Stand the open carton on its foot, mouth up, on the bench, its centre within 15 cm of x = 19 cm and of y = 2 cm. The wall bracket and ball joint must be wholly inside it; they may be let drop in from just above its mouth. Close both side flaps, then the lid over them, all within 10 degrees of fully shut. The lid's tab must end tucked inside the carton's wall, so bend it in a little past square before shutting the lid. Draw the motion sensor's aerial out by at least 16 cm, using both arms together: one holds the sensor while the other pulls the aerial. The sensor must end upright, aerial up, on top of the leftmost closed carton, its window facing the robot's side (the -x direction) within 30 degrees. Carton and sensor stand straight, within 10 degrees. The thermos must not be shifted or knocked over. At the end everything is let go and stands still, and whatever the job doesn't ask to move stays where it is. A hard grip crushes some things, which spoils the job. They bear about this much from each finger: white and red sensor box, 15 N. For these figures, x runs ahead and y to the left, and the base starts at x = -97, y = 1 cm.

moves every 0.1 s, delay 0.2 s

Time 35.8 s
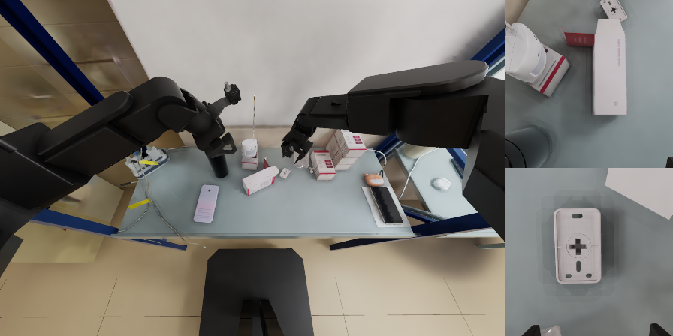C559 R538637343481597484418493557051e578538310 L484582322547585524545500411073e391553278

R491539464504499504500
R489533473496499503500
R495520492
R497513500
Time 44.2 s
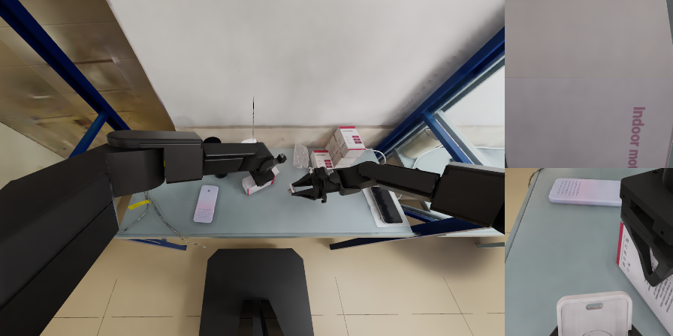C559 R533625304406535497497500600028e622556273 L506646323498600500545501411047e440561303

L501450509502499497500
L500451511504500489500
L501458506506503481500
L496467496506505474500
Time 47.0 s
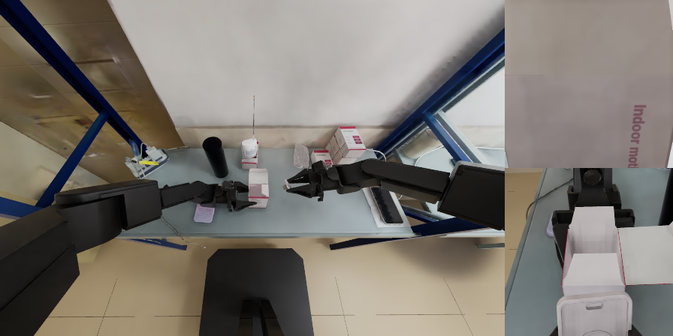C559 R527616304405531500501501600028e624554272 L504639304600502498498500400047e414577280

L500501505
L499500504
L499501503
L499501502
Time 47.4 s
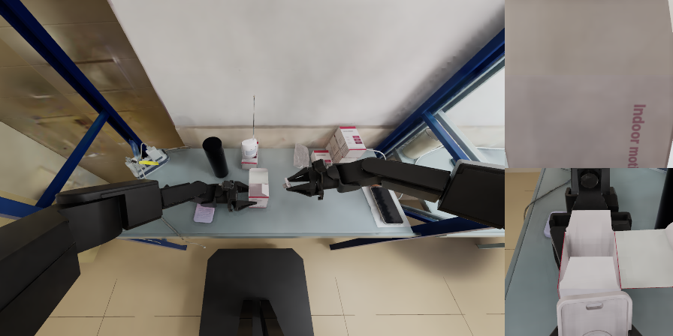C559 R527615305405531501501500600028e624554272 L504639304600502498498500400047e415577280

L499501502
L499501501
L499501501
L499501501
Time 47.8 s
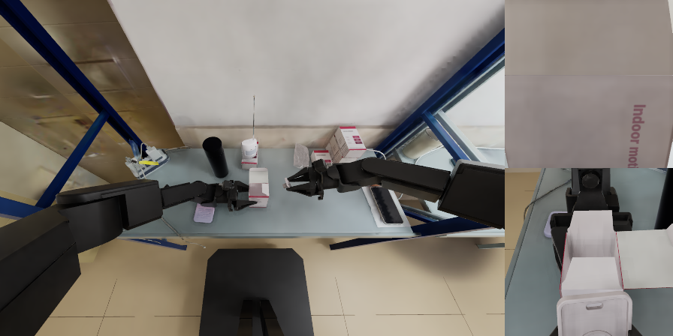C559 R527615305405531501501500600028e623554272 L505639305600502499499500400047e415578280

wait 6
R492499499 L499502500
R484498499 L499503500
R472496498 L499503500
R459493495500497502500 L499504500
R454492492500497503500 L499503499
R456492493500497503500 L499504498
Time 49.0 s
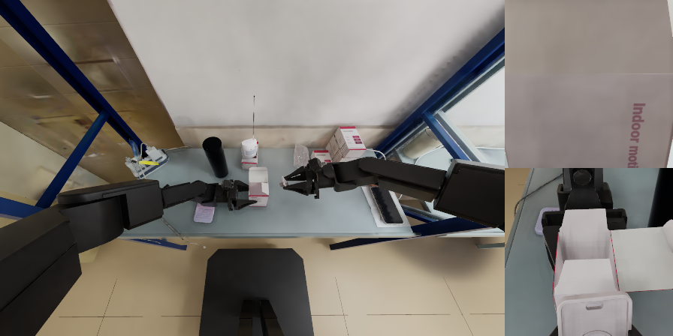C559 R520616306406534502502501600028e621556274 L504639306600501500500500400047e415578280

R463498493500497502500 L499503498
R465503494 L499503498
R473508495e482519504 L499503498
R479513494e484519501 L499503498
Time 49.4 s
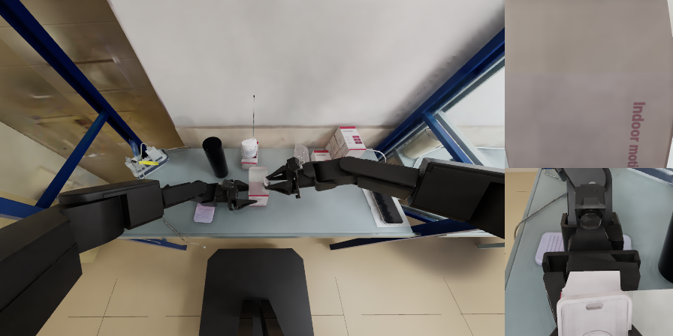C559 R507614306405532501501499600028e614561278 L504639306600501500500500400047e415578280

R488515497 L499503498
R492516494 L499503498
R494512495499500499517 L499503498
R495510494499500500517 L499503498
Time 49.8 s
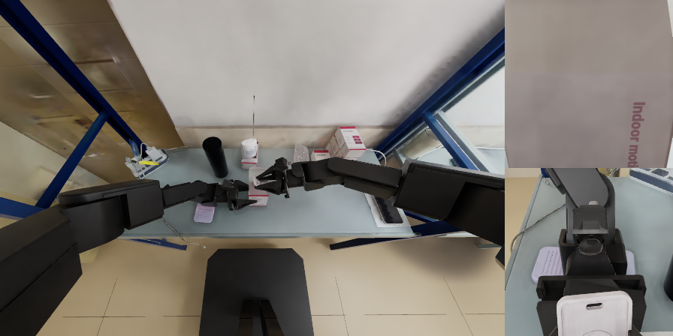C559 R501615306405531500500499600028e610565280 L504639306600501500500500400047e415578280

R496510492499499500512 L499503498
R496510492 L499503498
R496508493 L499503498
R496508493 L499503498
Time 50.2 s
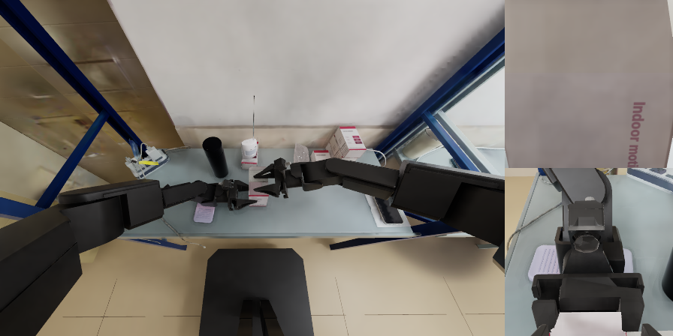C559 R501616307405531501501499600043e609565280 L504639306600501500500500400047e415578280

R497508493 L499503498
R497506494 L499503498
R499503497 L499503498
R499501499 L499503498
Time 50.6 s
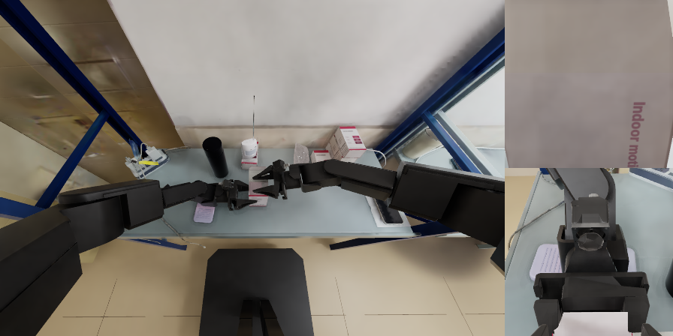C559 R500618305405531500500500600043e609566280 L504639306600501500500500400047e415578280

R500501499 L499503498
L499503498
L499503498
L499503498
L499503498
R511497500500500493500 L499503498
R522494500500500486500 L499503498
R537486507500500480495 L499503498
R550486518502500473495 L499503498
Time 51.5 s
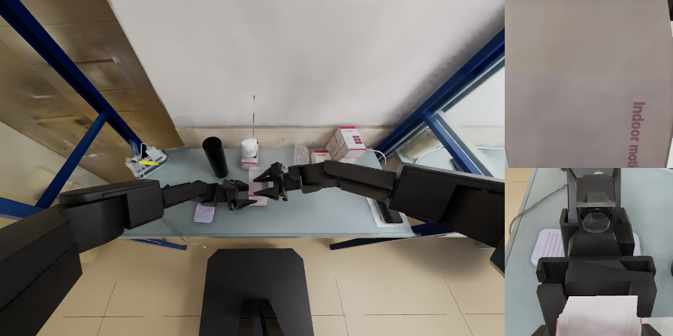C559 R503620304409541499500502600043e610563280 L504639306600501500500500400047e415578280

R554491531503500471493 L499503498
R552498533502499472500 L499503498
R552505536501500472500 L499503498
R557509541501503470500e500477512 L499503498
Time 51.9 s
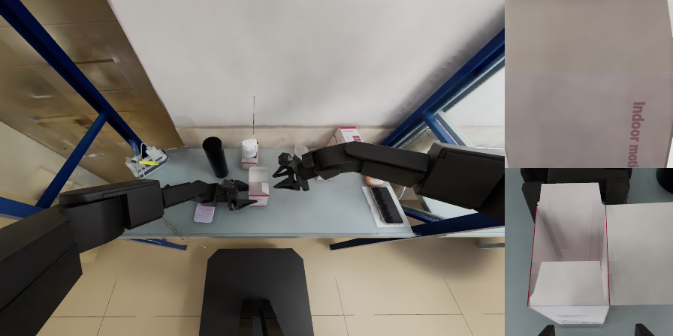C559 R521620311433574498498501600035e616552282 L505639306600501500500500400047e415578280

R558509542502503469500e496480513 L499503498
R553507540501503471500 L499503498
R550504542501501471500 L499503498
R548505541501501471500 L499503498
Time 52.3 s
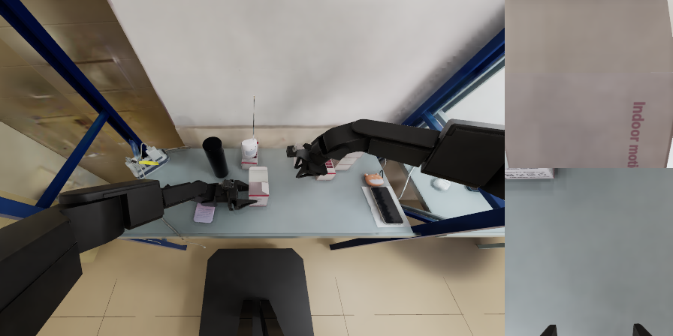C559 R545626324472596499500501600035e614544288 L505639306600501500500500400047e415578280

R542513534501502472500 L499503498
R535519527501502474500 L499503498
R518522515501500480500 L499503498
R507521509501500485500 L499503498
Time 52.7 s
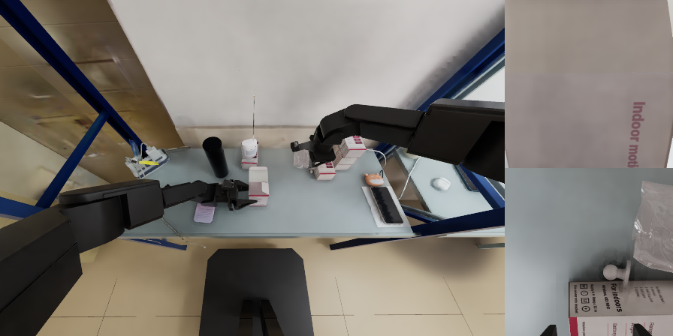C559 R562632336512599499501501600035e606541296 L505639306600501500500500400047e415578280

R502512503500500493500e488511503 L499503498
R502506500e497508499 L499503498
R503502499 L499503498
R505498503 L498503498
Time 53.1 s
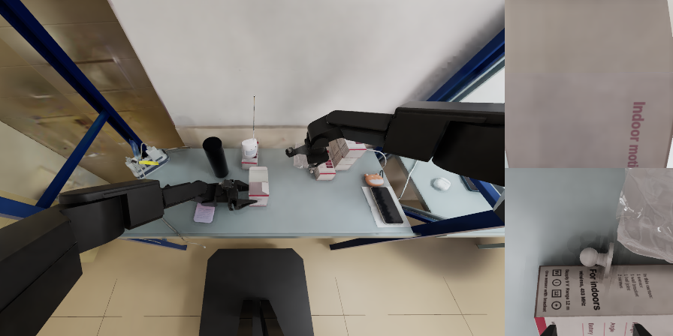C559 R562637337524597499500501600035e599544300 L505639306600501500500500400047e415578280

R504497503 L498503498
R504497502 L499503498
R502497502 L499503498
R501498502 L498503498
R501498501 L498503498
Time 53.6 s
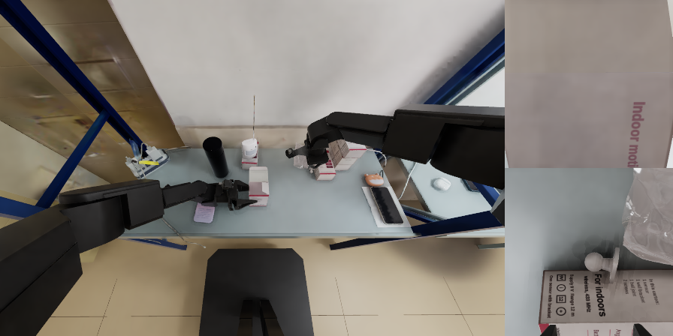C559 R563637338524597499500500600035e599545299 L505639306600501500500500400047e415578280

L499503498
L499503498
L499503498
L498503498
R504509501 L498503498
R507519503 L498503498
R510531503 L498503498
R507542498499499498500 L498503498
R499539494498498498500 L499503498
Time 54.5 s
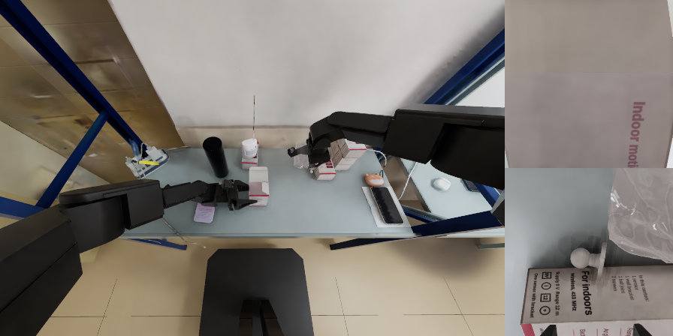C559 R567641341523597502502498600035e598546299 L505639306600501500500500400047e415578280

R497529494498499499500 L498503498
R499517498 L498503498
R500511498 L498503498
R498510496 L499503498
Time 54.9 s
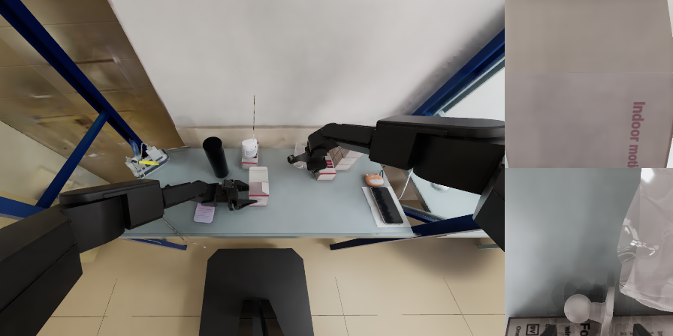C559 R568651340523597501501499600035e594551300 L505639306600501500500500400047e415578280

R497510495 L498503498
R496509495 L498503498
R497508495 L499503498
R496507495498498499495 L498503498
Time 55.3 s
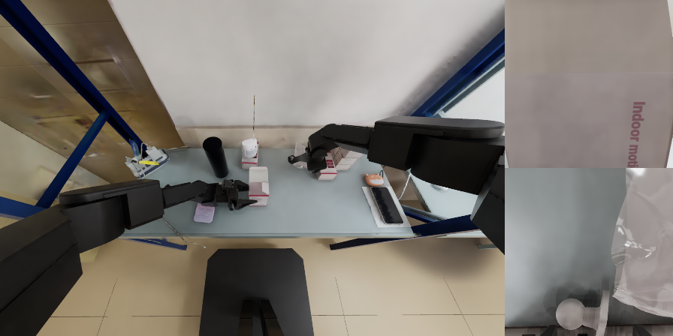C559 R568652340524597501501499600035e593552300 L505639306600501500500500400047e415578280

R496507495498498499495 L498503498
R496507496499499499490 L498503498
R495506496499499499490 L498503498
R496505496499499500490 L499503498
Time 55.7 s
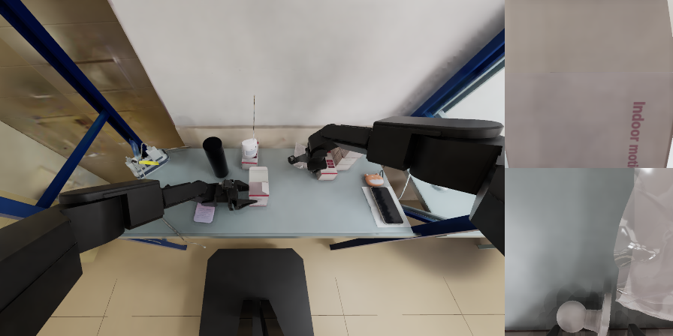C559 R568653340524597500501499600027e592552300 L505639306600501500500500400047e415578280

R497502499500499500490 L499503498
R498502499500499500490 L499503498
R498502498500499500495 L498503498
R498502498500500500495 L498503498
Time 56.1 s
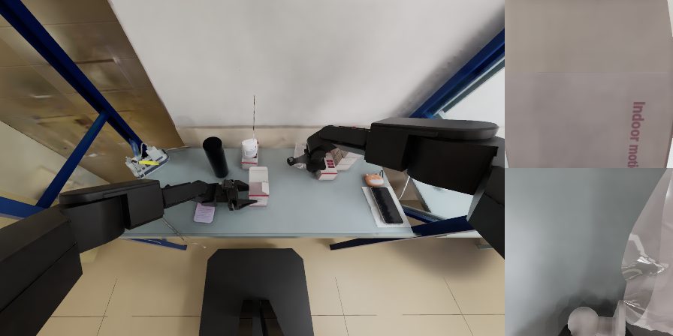C559 R568653340525597500500500600021e592553300 L505639306600501500500500400047e415578280

R498502498500500500495 L499503498
R498502498499500500505 L499503498
R498502498 L499503498
R498502498 L499503498
R498502498 L498503498
R498502498 L498503498
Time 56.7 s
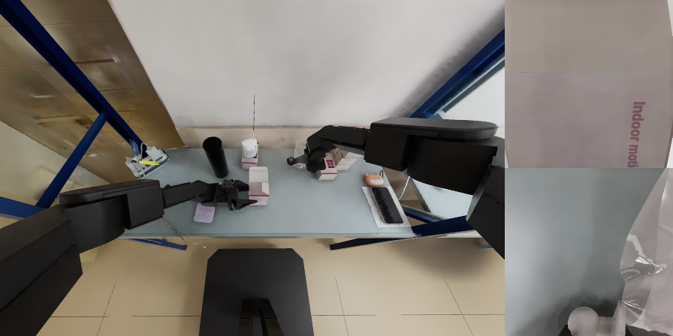C559 R568653340525597500500500600021e591553300 L505639306600501500500500400047e415578280

R498502498 L499503498
R498502498 L498503498
R498502498 L498503498
R498502498 L499503498
R498502498 L499503498
R498502498 L499503498
R498502498 L499503498
R497496497 L499503498
R495491496 L499503498
R491488491 L498503498
R488485487 L499503498
R492484483 L498503498
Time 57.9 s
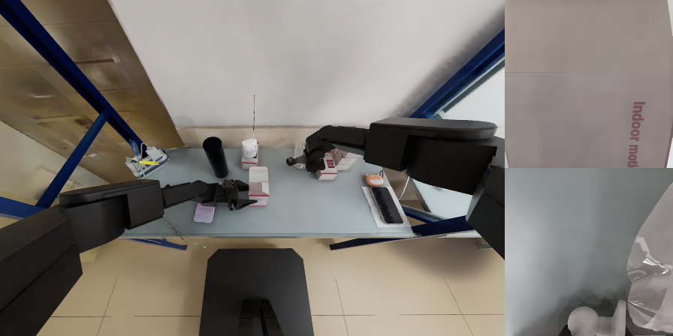C559 R565652338526596500499500600021e593552300 L505639306600501500500500400047e415578280

R492484481 L498503498
R493490486 L498503498
R495495492 L498503498
R500496498 L499503498
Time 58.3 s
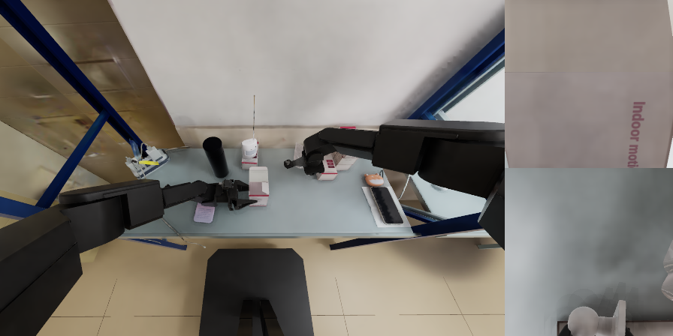C559 R562648332526597500499500600021e596552298 L505639306600501500500500400047e415578280

R502496500 L498503498
R502496500 L499503498
R502496501 L499503498
R502497501 L499503498
